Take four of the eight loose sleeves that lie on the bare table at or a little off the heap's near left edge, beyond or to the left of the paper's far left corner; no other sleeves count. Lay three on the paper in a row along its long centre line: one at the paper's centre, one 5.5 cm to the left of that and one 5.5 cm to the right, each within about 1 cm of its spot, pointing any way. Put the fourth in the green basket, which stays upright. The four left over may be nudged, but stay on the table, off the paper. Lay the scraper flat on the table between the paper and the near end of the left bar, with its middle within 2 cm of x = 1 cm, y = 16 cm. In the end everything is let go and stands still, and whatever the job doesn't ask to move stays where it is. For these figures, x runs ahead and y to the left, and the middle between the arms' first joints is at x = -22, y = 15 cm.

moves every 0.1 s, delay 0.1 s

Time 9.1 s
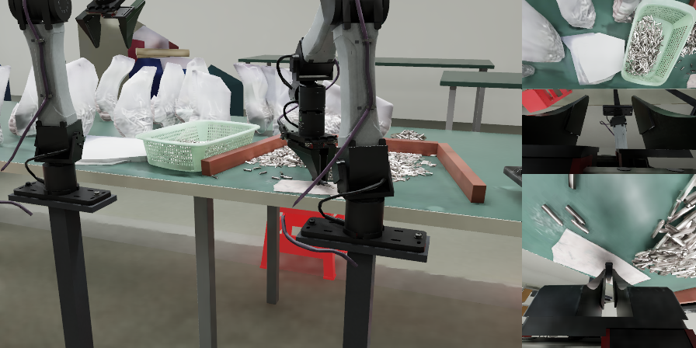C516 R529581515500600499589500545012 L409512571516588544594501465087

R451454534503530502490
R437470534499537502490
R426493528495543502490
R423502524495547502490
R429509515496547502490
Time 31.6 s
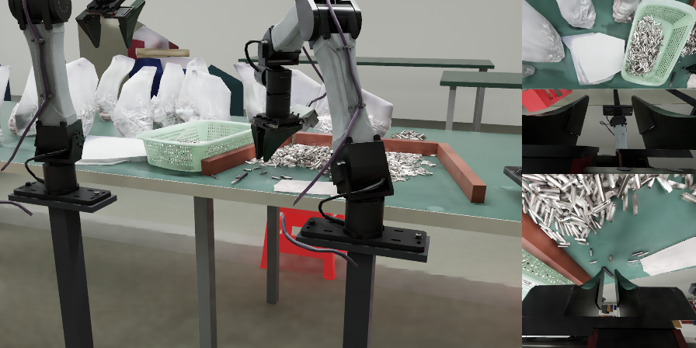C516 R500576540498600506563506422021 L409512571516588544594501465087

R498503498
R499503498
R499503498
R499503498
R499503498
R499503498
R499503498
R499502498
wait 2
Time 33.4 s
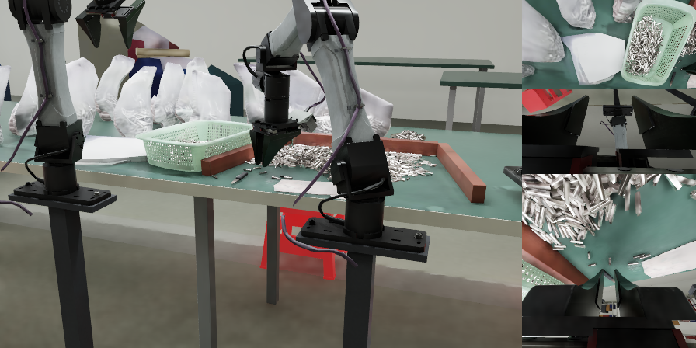C516 R500579540498600505563505423021 L409512571516588544594501465087

R504506502
R504509501498501499500
R504509501
R504509501498501499500
R504508501
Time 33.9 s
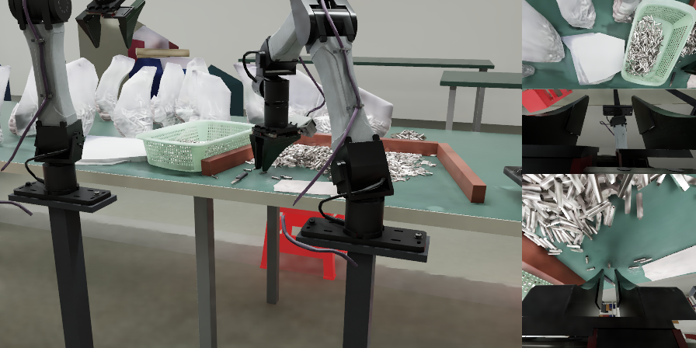C516 R500582540499600503563503422021 L409512571516588544594501465087

R504506501498501500500
R504506501
R504507501498501499500
R504507500
R500500500500500500500
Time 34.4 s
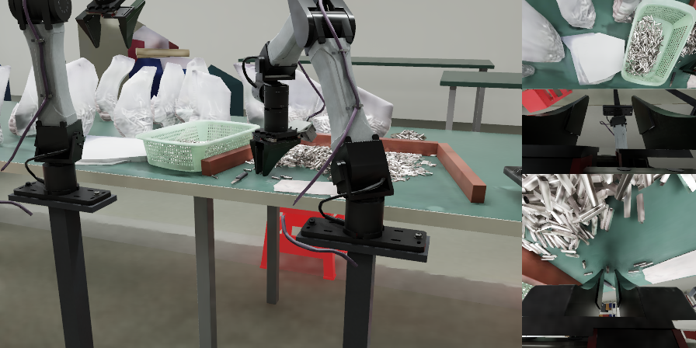C516 R500584539500600501563501422021 L409512571516588544594501465087

hold
R501499501
R503498501
R503497501
R504497501
R504496502
R504495502
R503494502
R503493501
R503492501
R504492502
R504492502500501500479
R503492502500501500479
R503492501500500500490
R503492501
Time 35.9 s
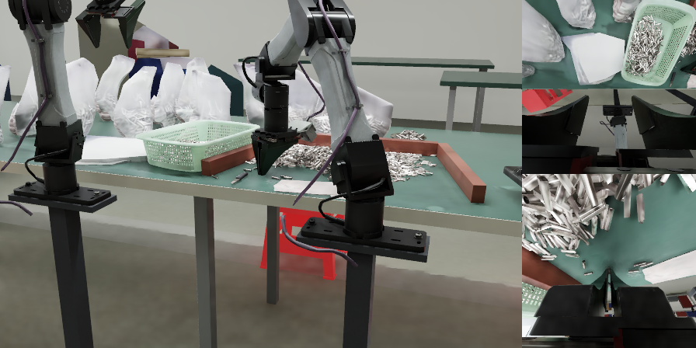C516 R500584539500600501563501422004 L409512571516588544594501465087

R503492501
R503492501
R503483501
R503474501
R509461497502495500497
R516451491503491500497
R536453475504485499497
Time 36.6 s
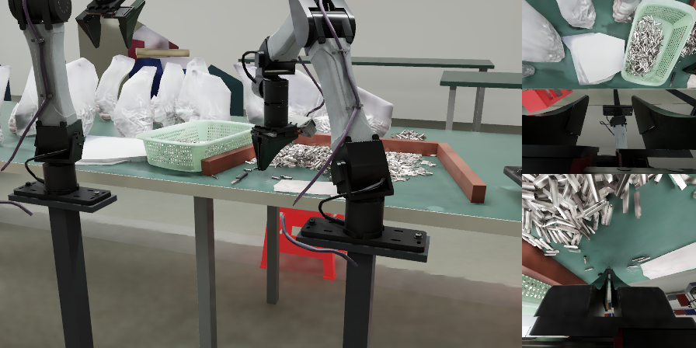C516 R501579538500600499565499424004 L409512571516588544594501465087

R553457464506482500497
R565474453506479499497
R568489452505477498497
R557503463507475499497
R549509473509475499497
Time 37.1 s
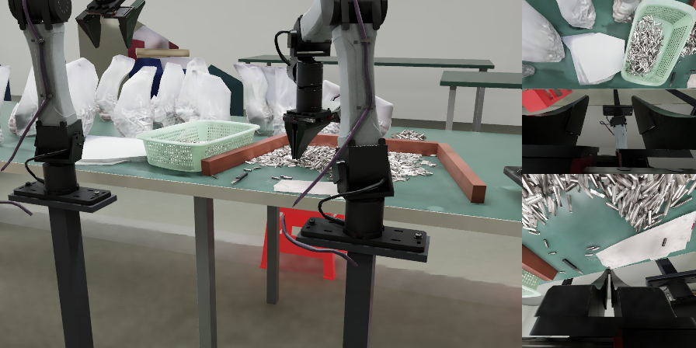C516 R523571519500600499578499438004 L409512571516588544594501465087

R533512487510478499497
R520513498510482500497
R509507508510487500497
R505501510509491500497
R504496510508495500497
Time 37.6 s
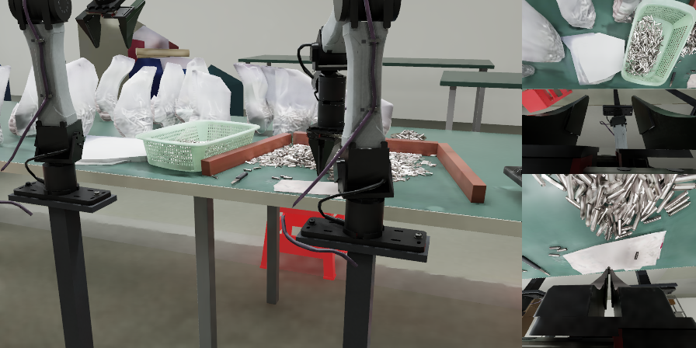C516 R531577513500600502588501453004 L409512571516588544594501465087

R504496508507497500497
R504495506506498500497
R503495505506499500497
R503495505505499500497
R503495505505499500497
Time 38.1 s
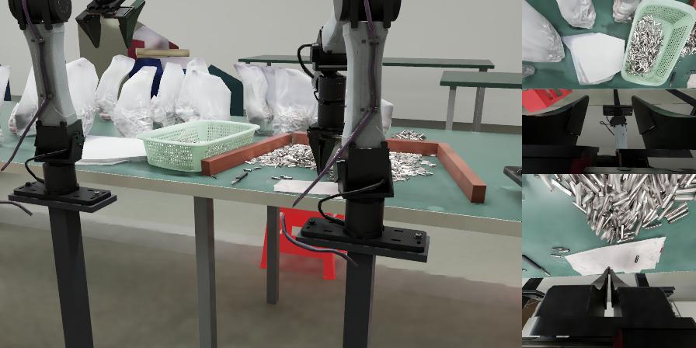C516 R531577514500600504589502455004 L409512571516588544594501465087

R503495505505499500497
R503495505505499500497
R503495505505499500497
R503495504505499500497
R502496503504500500497
R501498501
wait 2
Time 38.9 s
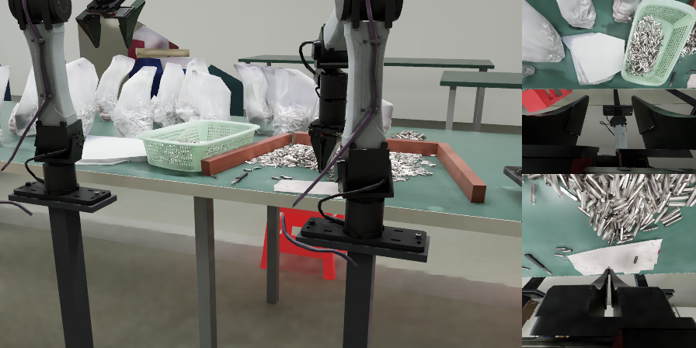C516 R532576515500600508589504455004 L409512571516588544594501465087

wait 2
R499502499499499500497
R497504497
R496506496497498499497
R495508494496497499497
R494508494496497499497
R494509493495497499497
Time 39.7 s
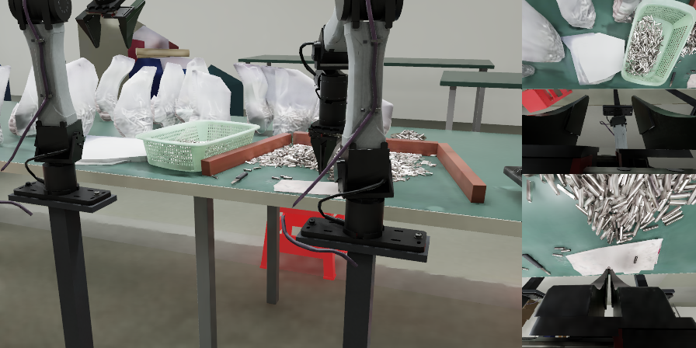C516 R532576515500600508589504455004 L409512571516588544594501465087

R495512493494497499497
R497514493493498499497
R497517492492498499497
R498518491491498499497
R498518491491498499497
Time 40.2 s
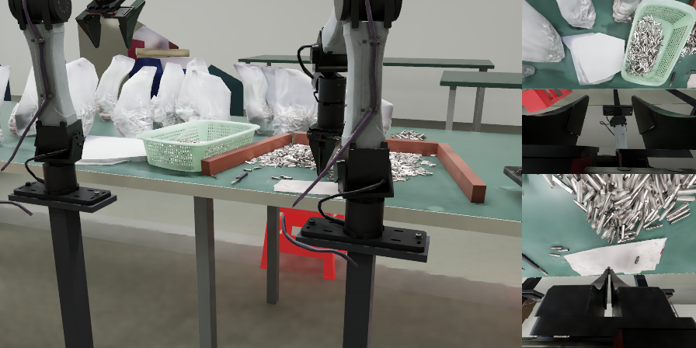C516 R531578514500600505590503456004 L409512571516588544594501465087

R498518492491498499497
R498518492491499499497
R497515493493499499497
R497514493493499499497
R498514492493499499497
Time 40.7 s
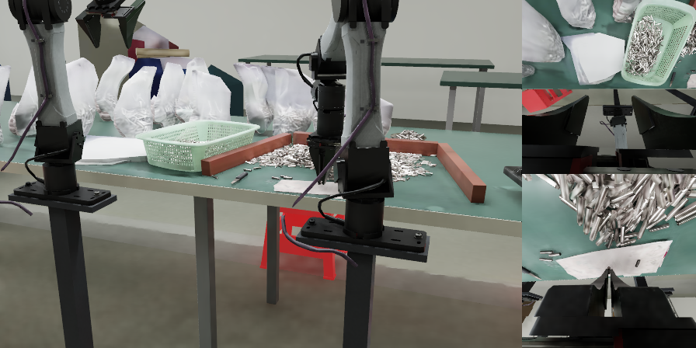C516 R531581512500600500590500456004 L409512571516588544594501465087

R498517491491499499497
R498518490491499499497
R498518490491499499497
R498517490491499499497
R500500500500500500497
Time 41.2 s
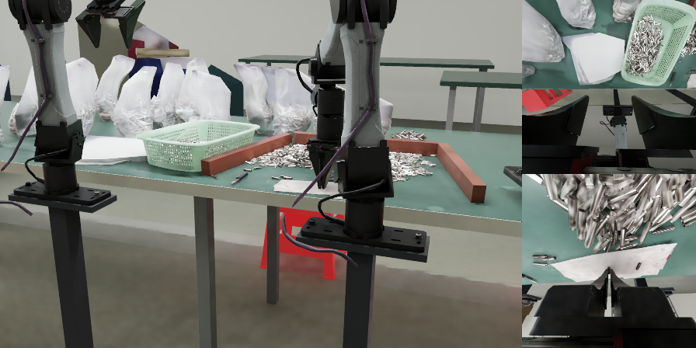C516 R531584512500600496590498456004 L409512571516588544594501465087

hold
R500500500
hold
R498500499500499500518
R498500499500499500518
R498500499499499500515
R499501498
R499500498
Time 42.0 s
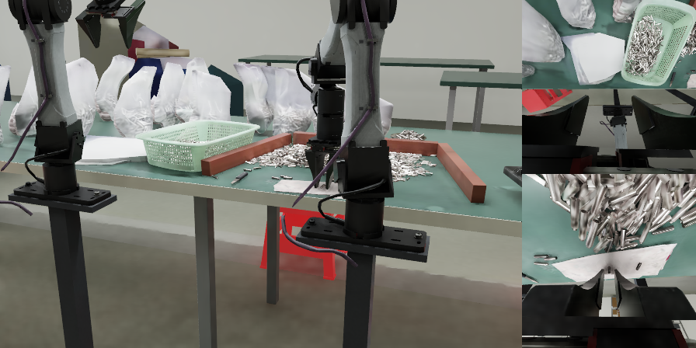C516 R531583512500600497590499456021 L409512571516588544594501465087

R498500498
R498500498
R498492498
R498483499
R491470509499504500500
R484458520500510500500
R470461538501517501500
R458471545499522501500
R449489547495526501500
